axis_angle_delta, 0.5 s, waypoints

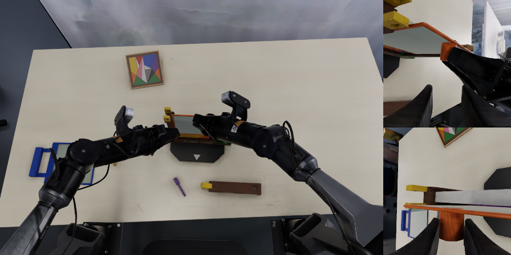R 284 -21 239, 45 62 -64, -5 -70 -71, 22. L 242 58 274, 38 -78 -50, 4 -52 85, 25. Camera 7 6 907, 37 0 -93, -3 -100 -1

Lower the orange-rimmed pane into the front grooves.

right position: 0.0 0.1 -2.3; rotation: -0.73 0.64 0.25 1.0; gripper: 0.0
left position: 0.0 0.0 0.0; gripper: 2.6
